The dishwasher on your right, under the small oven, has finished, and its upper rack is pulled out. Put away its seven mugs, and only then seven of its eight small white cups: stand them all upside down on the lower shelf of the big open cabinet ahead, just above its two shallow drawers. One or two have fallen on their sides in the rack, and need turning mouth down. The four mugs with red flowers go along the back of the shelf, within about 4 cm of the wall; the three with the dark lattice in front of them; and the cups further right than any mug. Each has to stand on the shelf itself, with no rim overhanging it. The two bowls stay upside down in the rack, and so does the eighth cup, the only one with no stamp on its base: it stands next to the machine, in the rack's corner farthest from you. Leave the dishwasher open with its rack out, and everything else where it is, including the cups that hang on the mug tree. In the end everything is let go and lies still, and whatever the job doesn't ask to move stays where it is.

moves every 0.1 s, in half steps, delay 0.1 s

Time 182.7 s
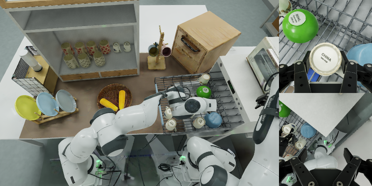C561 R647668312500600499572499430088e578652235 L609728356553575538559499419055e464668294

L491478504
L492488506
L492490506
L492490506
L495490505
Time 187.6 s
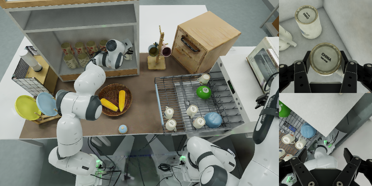C561 R647668312500600499572499430088e578652235 L474729473519578560595500469055e426665323

L507528537
L506518526
L505508520
L502502517
L502500517
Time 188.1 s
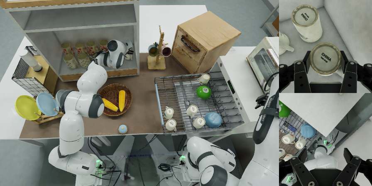C561 R647668312500600499572499430088e578652235 L475733477520578560595500469055e427670328

L500502515
L501502511
L500502506
hold
hold
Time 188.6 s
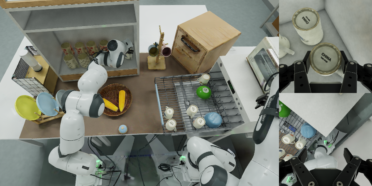C561 R647668312500600499572499430088e578652235 L475733479520577560595500469055e427671329

hold
hold
L501500498500500500516
L501500498500500500516
L500500500500500500516
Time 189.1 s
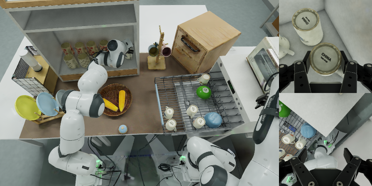C561 R647668312500600499572499430088e578652235 L475733479520577561595500469058e427671329

L500500500500500500510
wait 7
L495500486
L492496475
L487492462
L484488448
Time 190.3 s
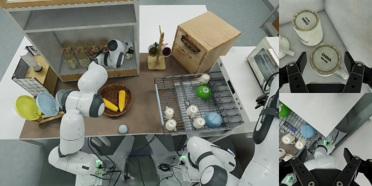C561 R647668312500600499572499430088e578652235 L475733479520577561595500469071e427671328

L480480427
L476476409
L481472383498498501500
L486472364
L503474352498496501500
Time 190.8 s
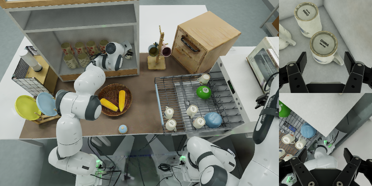C561 R647668312500600499572499430088e578652235 L474730470521576561595500469071e426663321

L519478348498492501500
L537482349498490501500
L549486352498486501500
L564486349498484499500
L574486350500482500500
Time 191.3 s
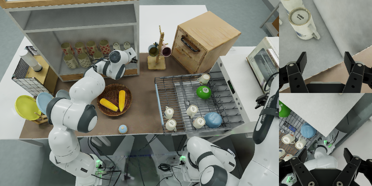C561 R647668312500600499572499430088e578652235 L483727448519577561595500470071e426652306

L585484347501480498500
L590484344501480498500
L593484342498478499500
L592482344498476499500
L593482350500476500500
